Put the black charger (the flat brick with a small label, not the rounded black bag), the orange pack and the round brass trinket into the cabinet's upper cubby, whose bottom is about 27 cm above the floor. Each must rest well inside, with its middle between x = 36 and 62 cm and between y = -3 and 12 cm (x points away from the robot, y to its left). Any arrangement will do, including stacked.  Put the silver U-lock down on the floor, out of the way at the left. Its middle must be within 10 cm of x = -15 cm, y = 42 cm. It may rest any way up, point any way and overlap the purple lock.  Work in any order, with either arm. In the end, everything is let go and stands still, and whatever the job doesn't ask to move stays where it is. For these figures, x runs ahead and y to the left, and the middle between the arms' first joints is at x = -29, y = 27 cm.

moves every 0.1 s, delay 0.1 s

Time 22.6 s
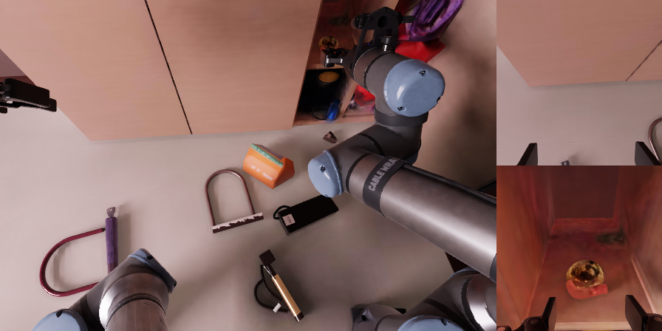C562 R557608392492546588600500509066 L404588326502588547600497501087

R499518482494488485500
R499526473492482479500
R499534465490477474500
R499541457488472471500
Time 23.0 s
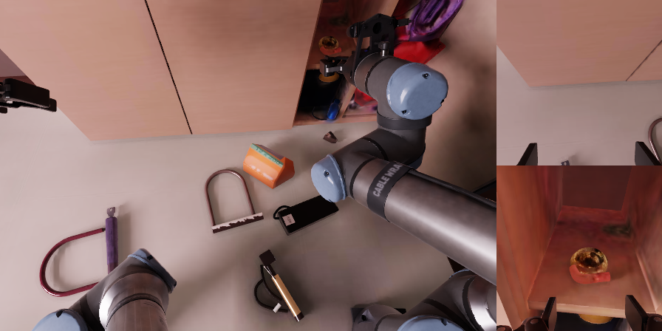C562 R557612388490550586598490517066 L404588326502588547600497501087

R500547449487467468500
R500551442486463467500
R501554435486460467500
R502556430486458468500
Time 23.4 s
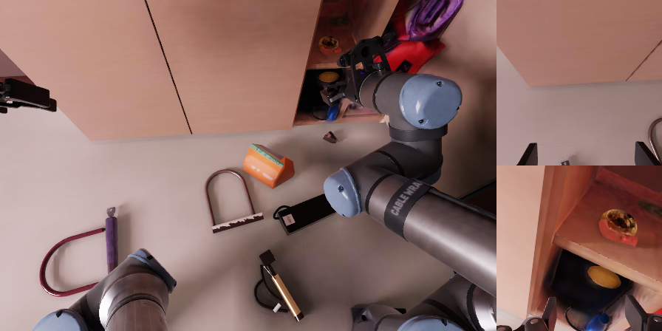C562 R557623377483562576585469543066 L404588326502588547600497501087

R502556427487457470500
R503555426487457472500
R504552427488457475500
R504548429489460479500
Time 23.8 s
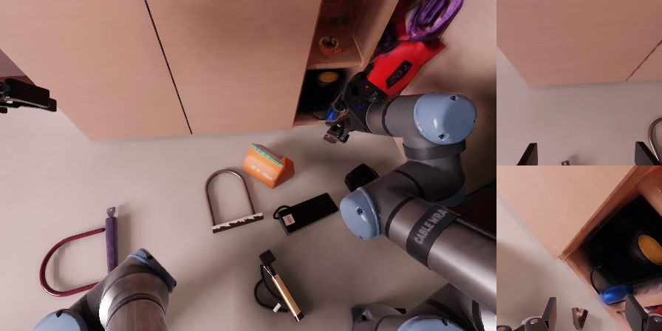C562 R557636360477575561554457572066 L404588326502588547600497501087

R504542434491463483500
R504536442492468487500
R503529452494473490500
R502521465496480493500
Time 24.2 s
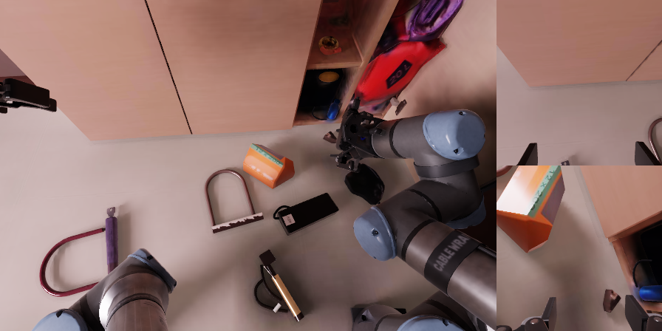C562 R558647344473584547522458588066 L404588326502588547600497501087

R502513477497487496500
R501508487498493497500
R501504493499496499500
R501502497
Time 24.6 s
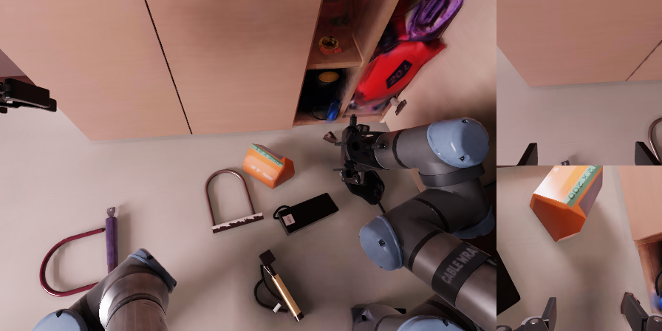C562 R559651337471586541508460591066 L404588326502588547600497501087

hold
hold
R500503498499499499500
R500512494495495499500
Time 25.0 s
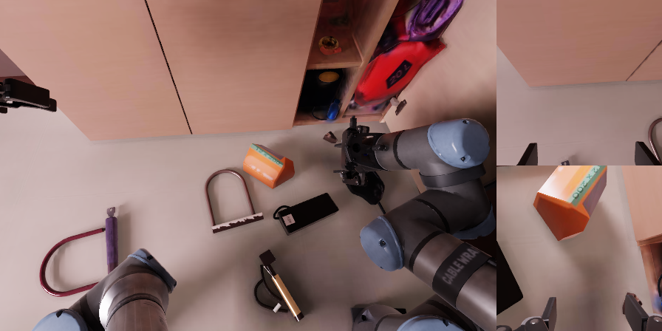C562 R559651337470587540507460591066 L404588326502588547600497501087

R499524487489489498500
R499536478483482499500
R497545471478476501500
R497549463474471505500
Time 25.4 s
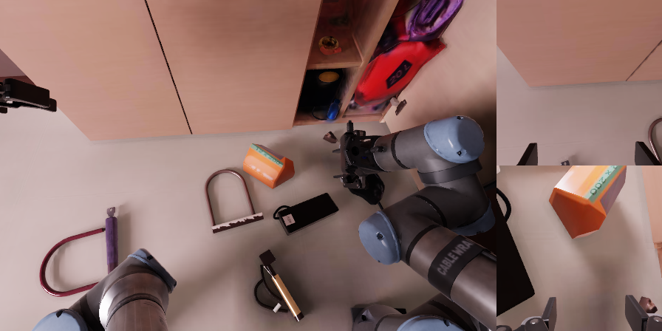C562 R559656334469590531499467594066 L404588326502588547600497501087

R495549458471469511500
R494543456471470517500
R493535459473473522500
R492525465476478526500
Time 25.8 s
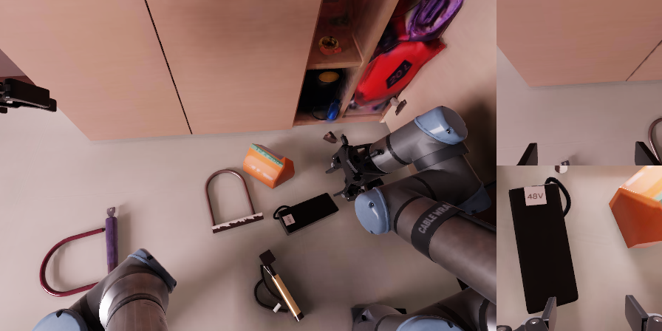C562 R558668324459591500476489596066 L404588326502588547600497501087

R492517473480483527500
R493510481485488525500
R494505488489492520500
R496502494494496514500
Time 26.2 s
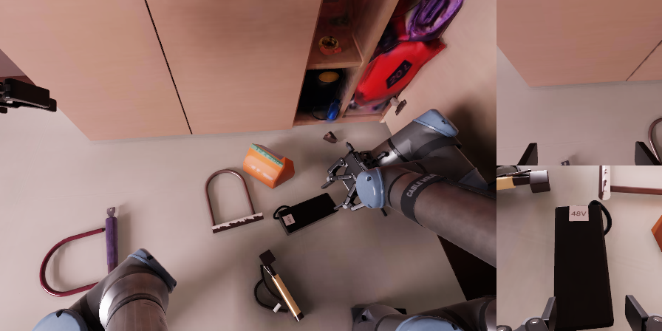C562 R556674316443579476461500592066 L404588326502588547600497501087

R498500498496498508500
R499500500498499504500
hold
hold
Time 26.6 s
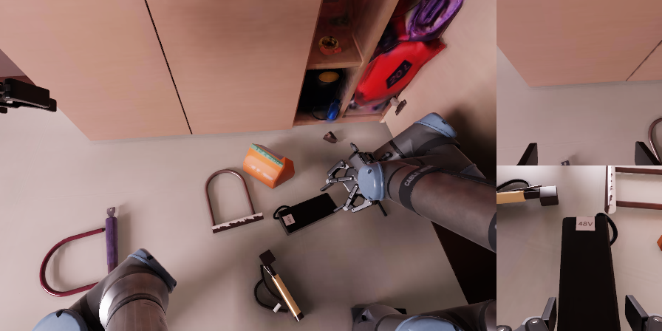C562 R556674315437572471459500591066 L404588326502588547600497501087

hold
hold
hold
hold
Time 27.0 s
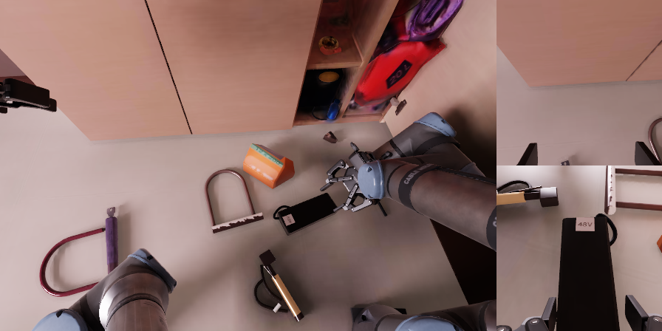C562 R556674315437572471459500591066 L404588326502588547600497501087

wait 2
R497504498501500500521
R493507496501500500521
R490511494500500501521
R489514493500500501521
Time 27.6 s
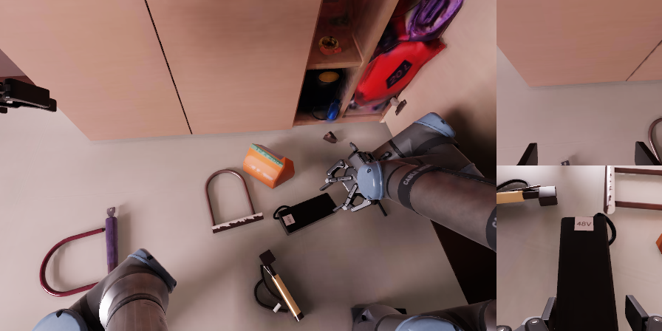C562 R555674315437572472459500591073 L404588326502588547600497501087

R488516493500500501507
R489517493
R490518494
R491519494
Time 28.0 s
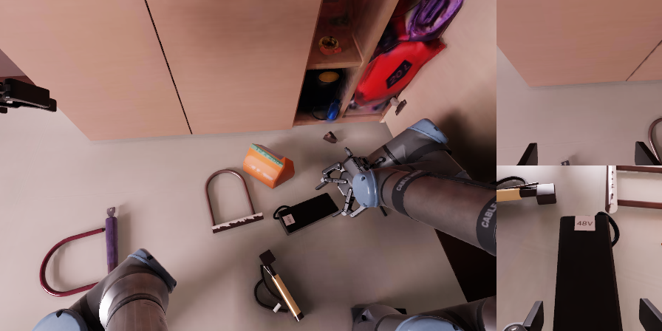C562 R552678314437572472459499591087 L404588326502588547600497501087

R493518495
R495517496
R497514497
R498510498
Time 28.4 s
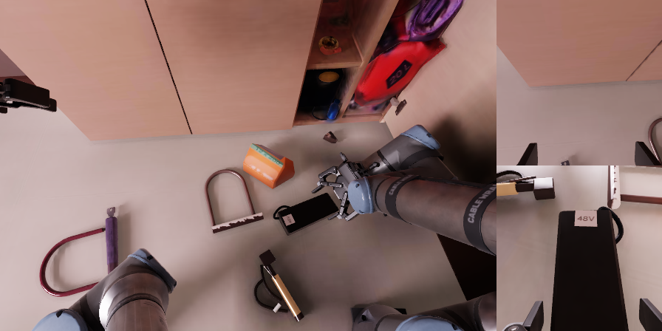C562 R551682313436572472459499591087 L404588326502588547600497501087

R499507498499500500460
R499504498499500500460
R499502498499500500460
R499501498
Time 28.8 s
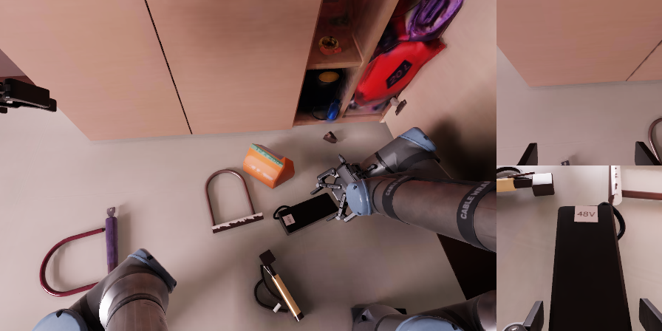C562 R550684313437572472459500591079 L404588326502588547600497501087

R499501499500500500460
R500501499500500500460
R500501499500500500460
R500501499500500500460
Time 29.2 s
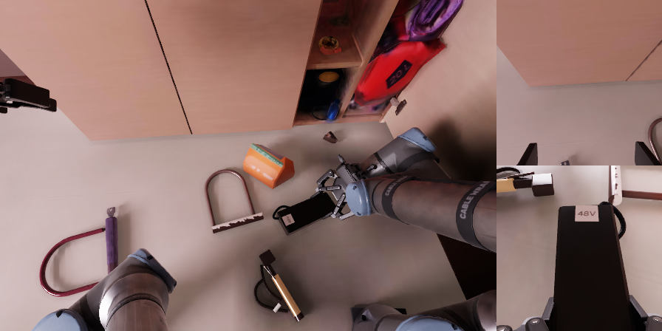C562 R550684313436572472459500591065 L404588326502588547600497501087

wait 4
R501496499
R501491499
R501486499
R500481500
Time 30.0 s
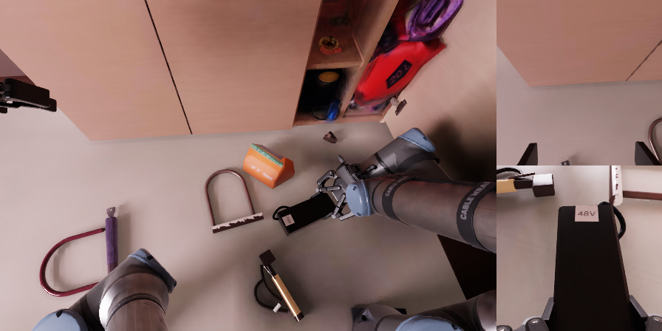C562 R550684312437572471459500591066 L404588326502588547600497501087

R500478501
R500476502
R500475502
R500474502
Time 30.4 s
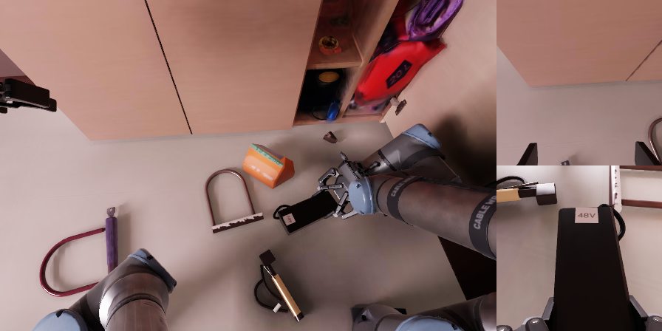C562 R550679312437572471459500591066 L404588326502588547600497501087

R500474502
R500474501
R500480501
R500486501
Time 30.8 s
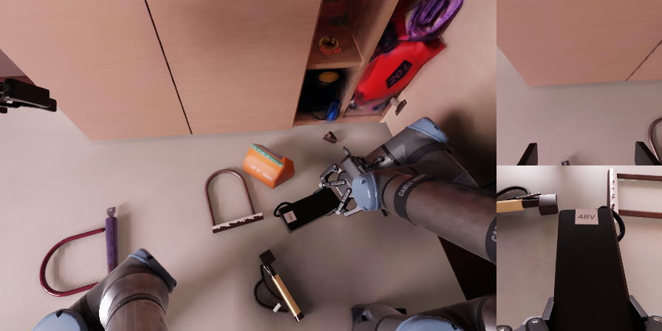C562 R550674312437572471459500591066 L404588326502588547600497501087

R500491501
R500495502
R500497502
hold
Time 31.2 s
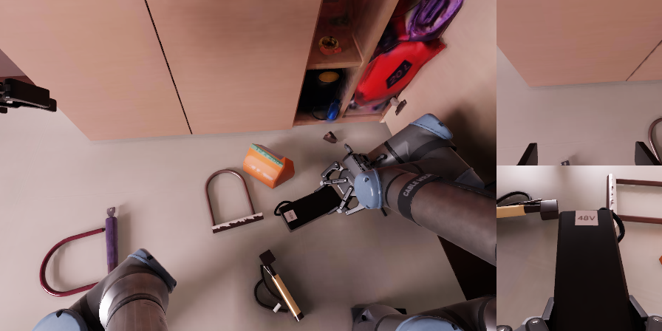C562 R550671312437572471459500591065 L404588326502588547600497501087

hold
hold
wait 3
R501500500499502497490
R501497501498503494490
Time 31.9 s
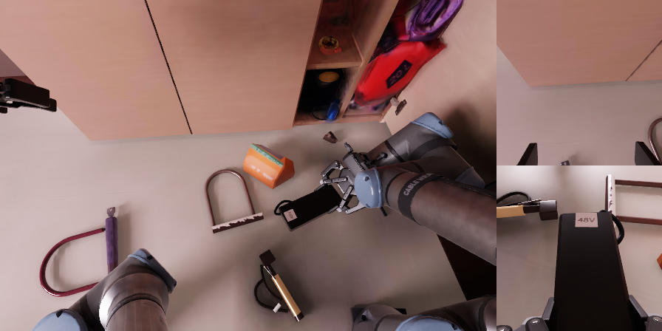C562 R550670313437572472459500591065 L404588326502588547600497501087

R502494503497506489490
R503490505497508485490
R504486508497511481490
R505482510497514478490
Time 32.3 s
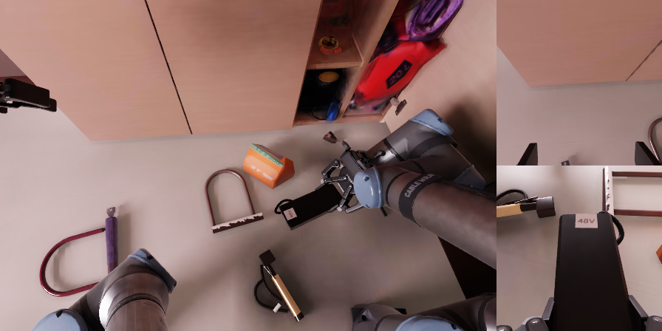C562 R551670313441576473463504593065 L404588326502588547600497501087

R506477513498518476490
R507472515499521474490
R508467518501524474490
R509463519504527474490
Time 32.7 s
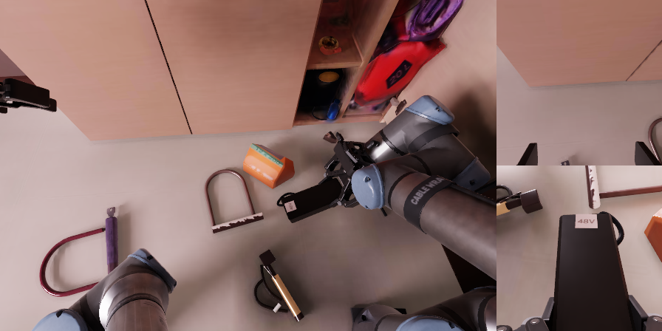C562 R552665316454586478477512597065 L404588326502588547600497501087

R510458521506529476490
R510454521508531478490
R511451522510532480490
R510449521512532483490
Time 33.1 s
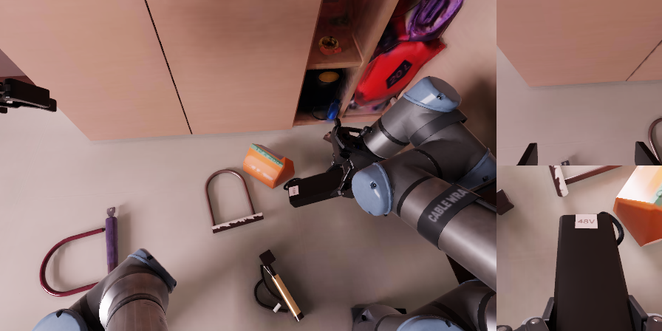C562 R555656321469595491503510599065 L404588326502588547600497501087

R510449520513531486490
R509450518513530489490
R509453515513527492490
R508458513512524495490
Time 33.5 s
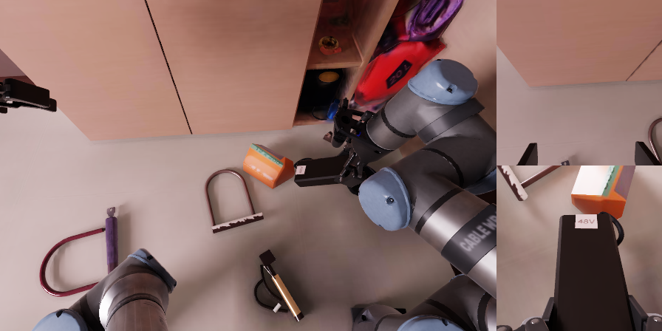C562 R557644326482598507529498596065 L404588326502588547600497501087

R506465510510519496490
R505474507507514498490
R503483504505509499490
R502489502503505499490
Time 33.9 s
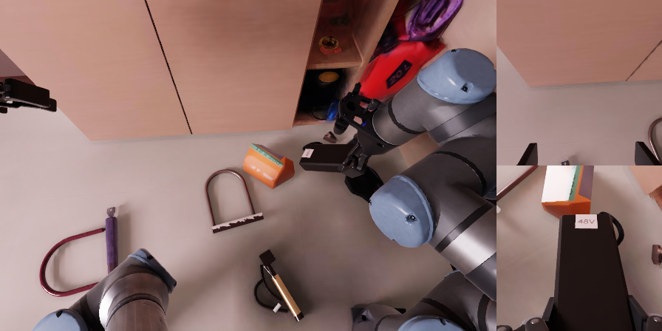C562 R559636329488598518544489589065 L404588326502588547600497501087

R501494501502503500490
R500496500
R500498500
R499498499
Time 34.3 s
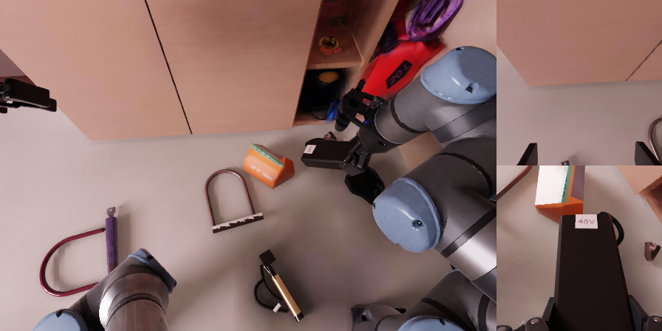C562 R559634329489597521547487587065 L404588326502588547600497501087

R499498501501501500490
R499497507503505501490
R500495515506510502490
R500491524511517504490
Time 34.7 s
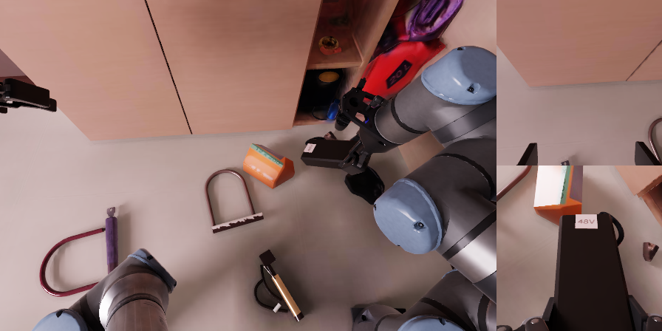C562 R559633330489597522549486586065 L404588326502588547600497501087

R500486532515524506490
R500481539519530509490
R501475544522535512490
R502469546524538516490
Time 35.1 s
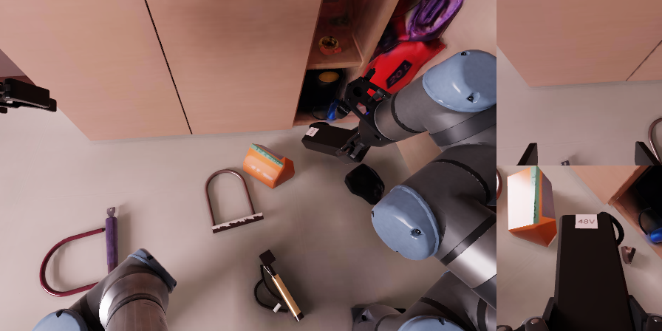C562 R559630337489593535564480574065 L404588326502588547600497501087

R503464545525540520490
R504461542525540523490
R505459538524539525490
R506460532523535526490
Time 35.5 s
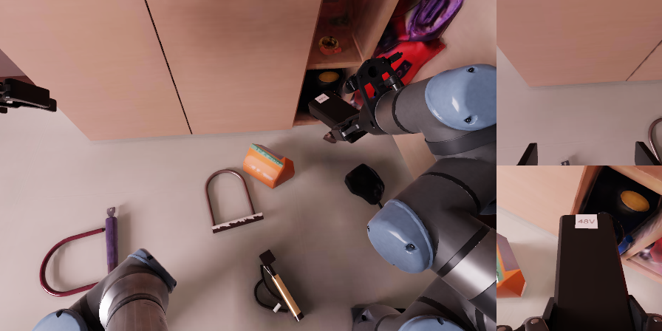C562 R559622348491582556587479545065 L404588326502588547600497501087

R506463526520531525490
R506468520517525522490
R505476514512518517490
R504485508508512511490
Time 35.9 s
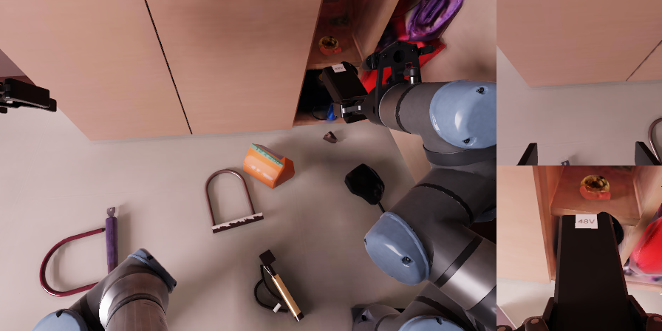C562 R560613355493569572598493517065 L404588326502588547600497501087

R502492505504507506490
R501497502502504503490
hold
hold
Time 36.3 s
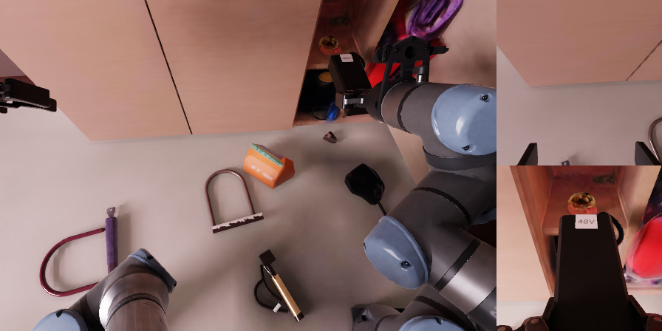C562 R561610356493565576600500509065 L404588326502588547600497501087

hold
hold
hold
R500502506501499500490
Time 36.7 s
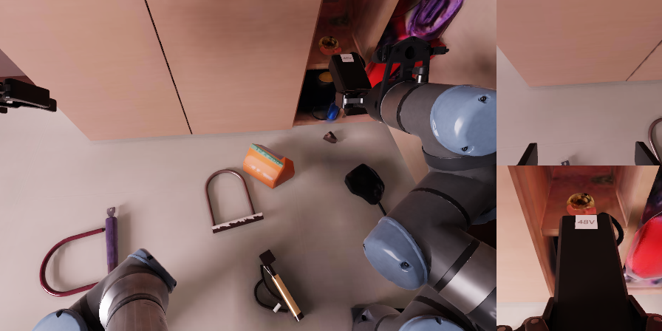C562 R561610356494565576600500508065 L404588326502588547600497501087

R500503511
R499504516502499500490
R499505520
R499505521502500500490
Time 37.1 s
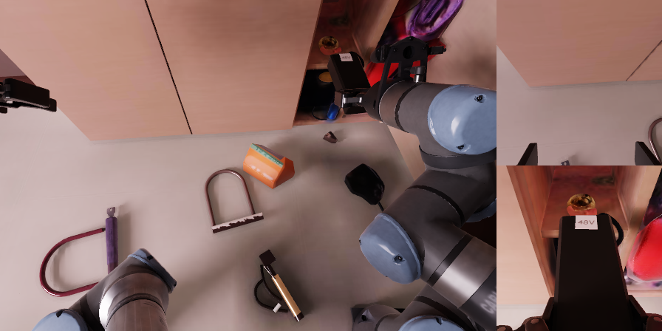C562 R561611358493564576600500509065 L404588326502588547600497501087

R499505522
R499506522
R499507522
R498507523
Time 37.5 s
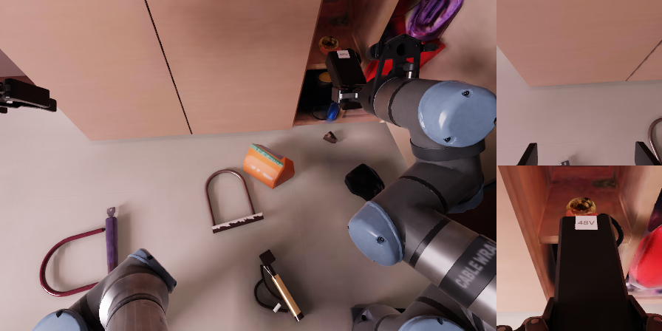C562 R561612363493563577600500509065 L404588326502588547600497501087

R498506523
R498504523
R498502524
R498500524
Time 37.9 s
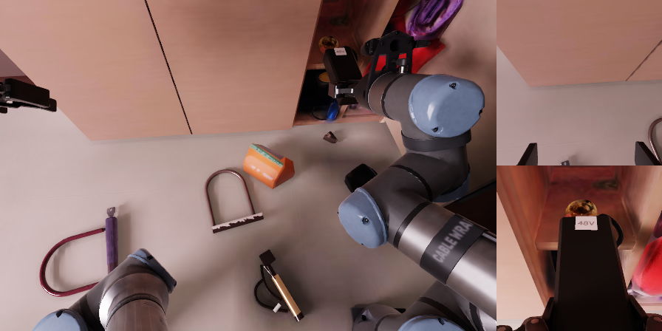C562 R560614369494563577600500508065 L404588326502588547600497501087

R498499524
R499499524
R499499524
R499499525
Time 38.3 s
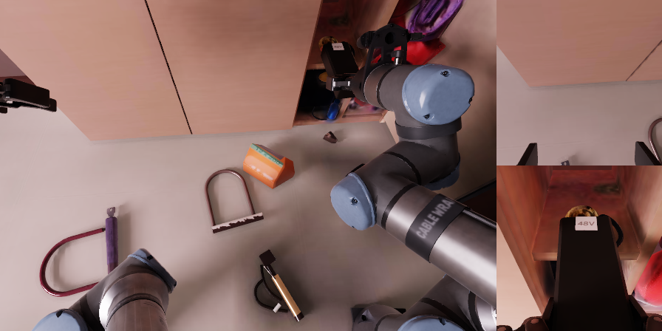C562 R560614374494563577600500508065 L404588326502588547600497501087

R498499525
R498499525
R498499524
R498499524
